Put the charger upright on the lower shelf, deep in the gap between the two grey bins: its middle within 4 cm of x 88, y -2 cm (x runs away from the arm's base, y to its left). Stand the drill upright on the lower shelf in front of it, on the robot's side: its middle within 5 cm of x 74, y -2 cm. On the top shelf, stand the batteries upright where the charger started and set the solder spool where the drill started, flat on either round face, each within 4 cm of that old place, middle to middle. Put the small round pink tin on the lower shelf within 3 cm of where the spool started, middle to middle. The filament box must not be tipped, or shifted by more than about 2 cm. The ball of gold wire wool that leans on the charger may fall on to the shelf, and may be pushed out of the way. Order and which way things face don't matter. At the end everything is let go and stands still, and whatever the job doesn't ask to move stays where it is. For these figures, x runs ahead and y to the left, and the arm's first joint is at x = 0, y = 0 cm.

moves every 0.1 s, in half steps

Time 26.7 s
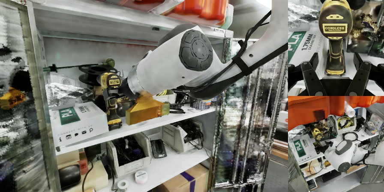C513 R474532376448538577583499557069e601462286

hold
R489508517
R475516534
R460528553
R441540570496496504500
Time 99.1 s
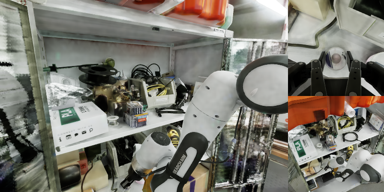C513 R477642389458586529559501581044e568514322

R492536503498498494490
R496532502498498494490
R498528500498498494490
R498524500498498494490
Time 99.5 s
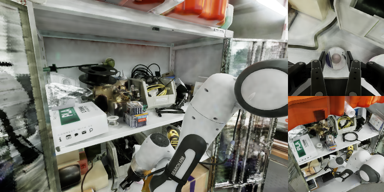C513 R476644389458586529559501581044e567516322

R498524500498498494490
R500524498498498494490
R498520498
R498516500
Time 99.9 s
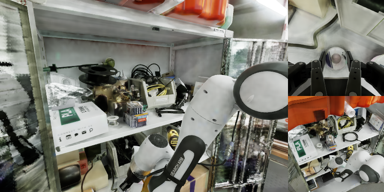C513 R476646389460587529558500581044e567517323

R498508500
hold
R502504498
R502504498
R502504498
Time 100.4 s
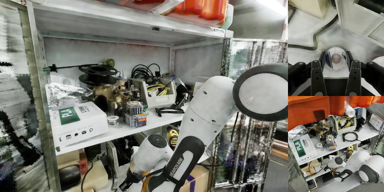C513 R476646389460587529558500582044e567518323

R502502498500500500514
R502500498500500500511
R502500498500500500511
R502496498500500500505
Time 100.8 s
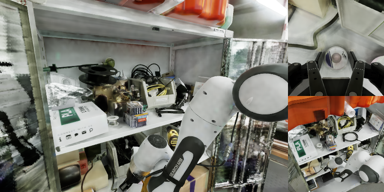C513 R476646389460587528558500582055e567518323

R513476491
R523456484
R542436473500500500533
R559416464500500500534
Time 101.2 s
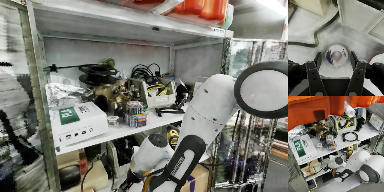C513 R477645388460587528558500582063e567515322

R578408456502500500530
R590410453502500500521
R592420449502500500512
R574436455
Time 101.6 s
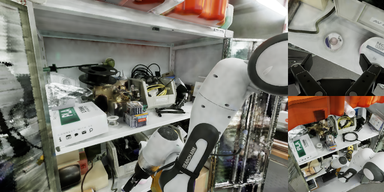C513 R485637385461587528558500582089e571505320

R563442459
R555448462
R551450466
R544452469
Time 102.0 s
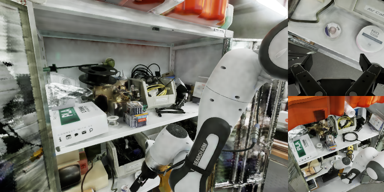C513 R493633380461588528558500581089e573498318

R540454473
R534456476
R530458478
R528458480
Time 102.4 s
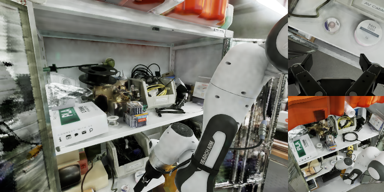C513 R496632378461588528558500581089e575495316

R528458480
R525460482
R519462483
R515466487
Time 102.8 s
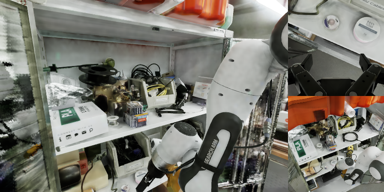C513 R498630377462588528558500581089e576493315

R511466489
R509468489
R509468491
R509474491
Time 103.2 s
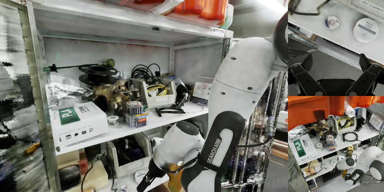C513 R499629377461588528557499582089e576492315

R507480492
R504490494
hold
hold
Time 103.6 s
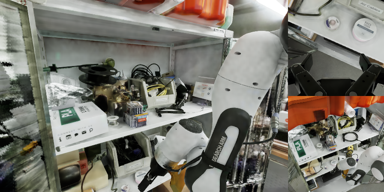C513 R500626375460587529558499582089e577489313

R498504502
R496504504
R496504504
R496504504
R496504504
R496504504
R496504504
R496504504
R496504504
R496504504
R498504504
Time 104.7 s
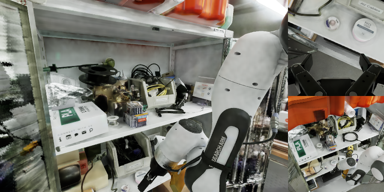C513 R500626376460587529558499582089e577489313

R498504502
hold
hold
hold
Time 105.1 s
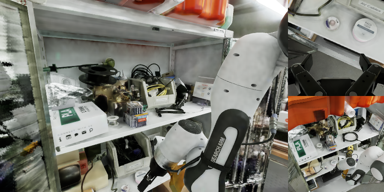C513 R500627376460587529558499582089e577490313

hold
hold
hold
hold
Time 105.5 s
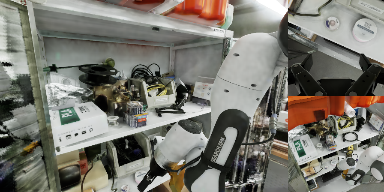C513 R500627376460587529558499582089e577490313

hold
hold
hold
hold
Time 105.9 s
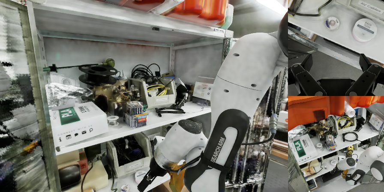C513 R500627376460587529558499582089e577490313

hold
hold
hold
hold
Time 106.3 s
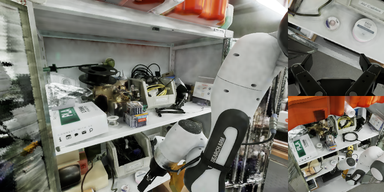C513 R500627376460587529558499582089e577490313

done
